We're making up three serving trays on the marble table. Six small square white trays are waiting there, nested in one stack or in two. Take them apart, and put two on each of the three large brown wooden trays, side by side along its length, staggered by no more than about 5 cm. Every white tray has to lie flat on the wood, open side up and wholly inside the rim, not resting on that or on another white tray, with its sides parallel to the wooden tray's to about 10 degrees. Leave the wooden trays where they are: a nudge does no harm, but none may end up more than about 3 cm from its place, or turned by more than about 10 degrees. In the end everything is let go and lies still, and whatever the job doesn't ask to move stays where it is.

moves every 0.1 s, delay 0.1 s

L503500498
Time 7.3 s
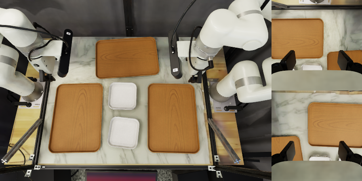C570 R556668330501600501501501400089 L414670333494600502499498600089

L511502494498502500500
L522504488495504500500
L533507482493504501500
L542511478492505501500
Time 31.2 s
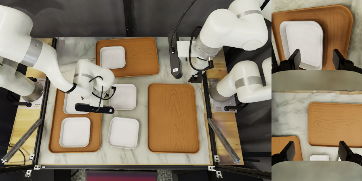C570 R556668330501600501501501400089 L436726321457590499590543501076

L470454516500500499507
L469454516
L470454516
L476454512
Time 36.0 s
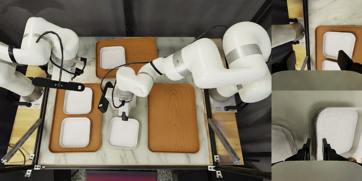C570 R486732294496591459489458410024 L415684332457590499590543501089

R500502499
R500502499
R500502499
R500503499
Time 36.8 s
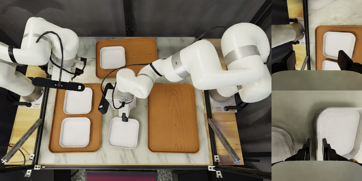C570 R486733293496591459489458410024 L415684332457590499590543501089

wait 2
R500500499500500500476
R500500499500500500476
R500500500500500500485
hold
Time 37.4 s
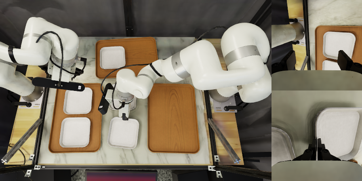C570 R486733293496591459489458410003 L415684332457590499590543501089

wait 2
R500487500
R500474500
R513460500499492501498
R529455501499484501498
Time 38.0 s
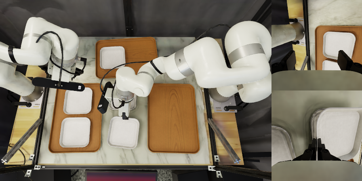C570 R488727293497591458491458410003 L415684332457590499590543501089

R519472501500490501498
R504492501
R502502500
hold
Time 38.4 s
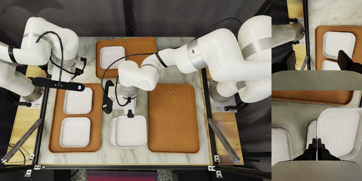C570 R494717293501591458502458409003 L415684332457590499590543501089

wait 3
R503500499
R513500498
R526500496
R539502494499501500497
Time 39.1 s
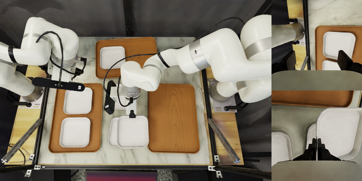C570 R496717293501591458502458409003 L415684332457590499590543501089

R549505494
R558509497
R563513500500501499497
R565516503
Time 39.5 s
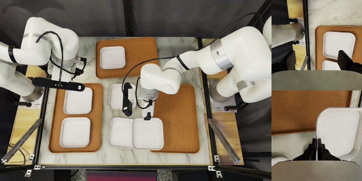C570 R514718290500590457501457410003 L415684332457590499590543501089

R563518506500502499497
R558520508
R550519508501501499497
R539515507
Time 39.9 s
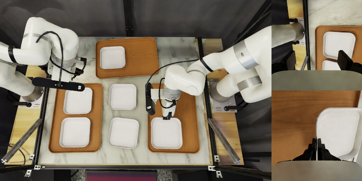C570 R538725292499590457499457410003 L415684332457590499590543501089

R524509505
R510504503
R502501501
hold
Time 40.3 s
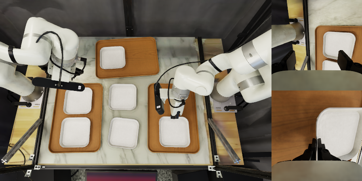C570 R549729294499590457498457410003 L415684332457590499590543501089

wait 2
R499506499
R499516499
R502519500
R502511501
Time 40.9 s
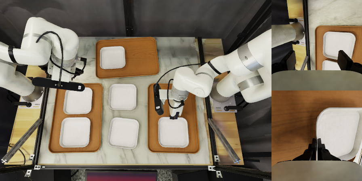C570 R549733294499590457498457410003 L415684332457590499590543501089

R501503500
hold
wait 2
R500499500501500500520
R500499501501500500520
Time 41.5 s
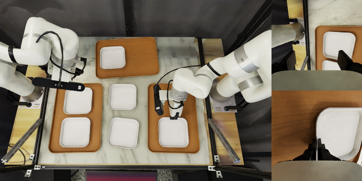C570 R549735294499591458498458409004 L415684332457590499590543501089

R500492504500500500517
R500485507500500499506
R483470504499508500500
R467458500499516501500
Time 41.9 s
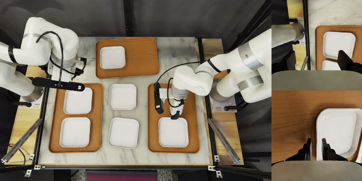C570 R548730296500591458495458409022 L415684332457590499590543501089

R476471498500510502500
R492491499
hold
hold
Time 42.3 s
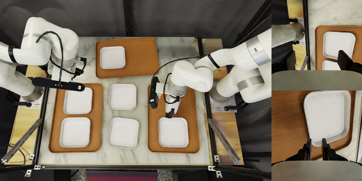C570 R541721296494591458485458411022 L415684332457590499590543501089

hold
R497499500
R486497499
R471495497
R458494496500499501500
R448496496500498501500
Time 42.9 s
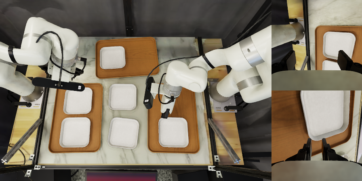C570 R533720295494591458485458411022 L415684332457590499590543501089

R440499497
R436504499500499500500
R437509501
R440514502500499500500
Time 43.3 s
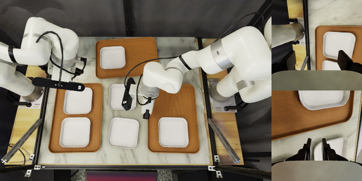C570 R510721294495591458487458410022 L415684332457590499590543501089

R446516503
R455516504500499501500
R467514503
R480509502
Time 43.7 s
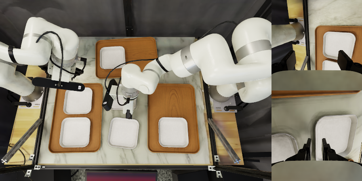C570 R490728296495591458488458410022 L415684332457590499590543501089

R491503501
R498499500
hold
hold
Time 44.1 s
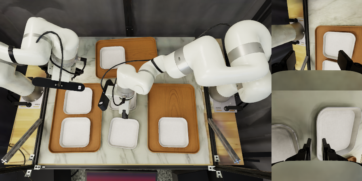C570 R487730296495591458488458410022 L415684332457590499590543501089

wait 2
R500507497
R499519491
R500523490
R501513495
R499502499
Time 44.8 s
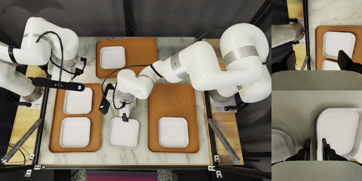C570 R487736293495591458488458410022 L415684332457590499590543501089

hold
hold
hold
hold
R500500500500500500478
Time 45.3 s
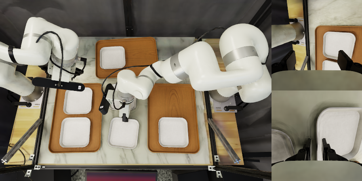C570 R486736293495591458488458410022 L415684332457590499590543501089

R500500500500500500478
R500500500500500500486
hold
hold
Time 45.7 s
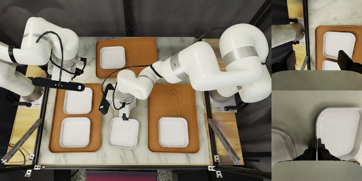C570 R486736293495591458489458410003 L415684332457590499590543501089

hold
R500487500
R500474500
R500460515500508501498
R502455530500516501498
R503473521499509501498
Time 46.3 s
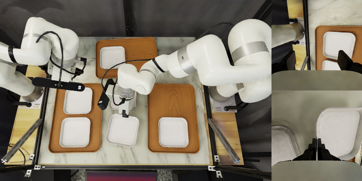C570 R487727295494591459483458411003 L415684332457590499590543501089

R503493505
R502503500
hold
hold
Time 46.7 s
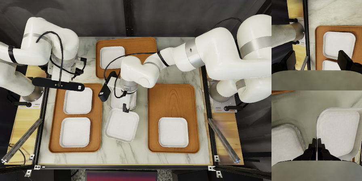C570 R487720300490591459477457412003 L415684332457590499590543501089

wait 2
R498500507
R492501525501498500498
R486502549502494500498
R482503572502492501498
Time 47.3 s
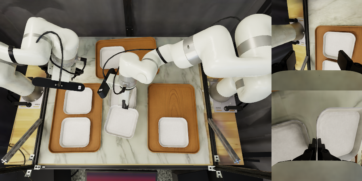C570 R486721308491591459480458411003 L415684332457590499590543501089

R484503592501492502498
R493505607501492501498
R505506616501491500498
R518506620500491500498
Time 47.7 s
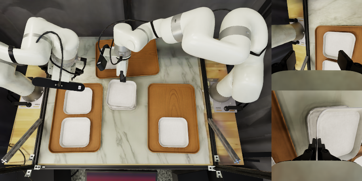C570 R483722342496592460492460409003 L415684332457590499590543501089

R529506614500493500498
R538506603499494500498
R541505585498495499498
R535504563499497499498
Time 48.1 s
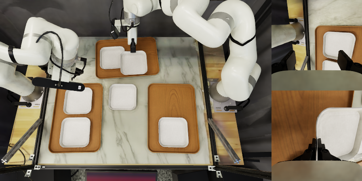C570 R498726394503591458505458409003 L415684332457590499590543501089

R520501536
R507500513
R501500502
hold
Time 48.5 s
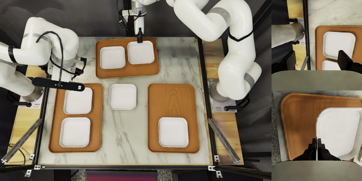C570 R506726407504591458506458409003 L415684332457590499590543501089

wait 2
R500509500
R500525500
R502530499
R502517497
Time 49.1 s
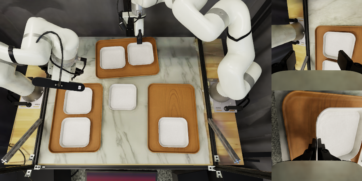C570 R505731408503591459507459409003 L415684332457590499590543501089

R500503499
hold
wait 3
R500499500500500500520
R500499500500500500520
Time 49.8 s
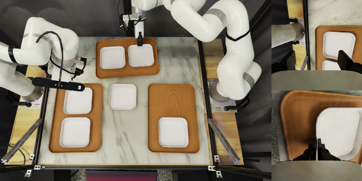C570 R506735408504591458506458410004 L415684332457590499590543501089

R499492504500500500517
R499485507500500500506
R494470492500493501500
R490459474500486501500
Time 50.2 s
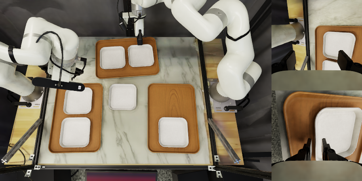C570 R506730408505590457508457410022 L415684332457590499590543501089

R490472482501491501500
R497492497
R502502500
hold
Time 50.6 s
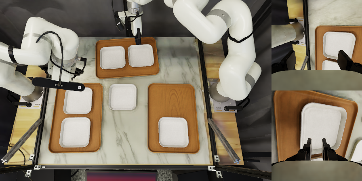C570 R503721402508591459517458411022 L415684332457590499590543501089

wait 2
R492503488
R473507457500503501500
R456512419500507501500
R456516393500509500500
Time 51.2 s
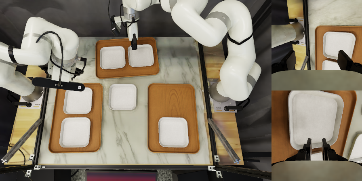C570 R494723390505591459513459410022 L415684332457590499590543501089

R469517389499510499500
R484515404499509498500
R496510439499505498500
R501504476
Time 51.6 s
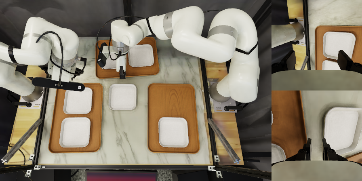C570 R481728351500591458501458409022 L415684332457590499590543501089

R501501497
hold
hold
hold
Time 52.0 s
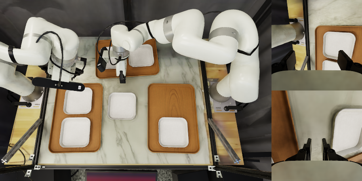C570 R482730345500591458499458409022 L415684332457590499590543501089

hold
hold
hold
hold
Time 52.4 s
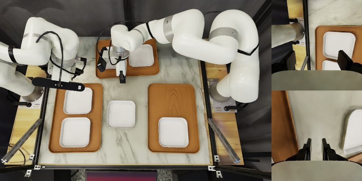C570 R482730345500591458499458409022 L415684332457590499590543501089

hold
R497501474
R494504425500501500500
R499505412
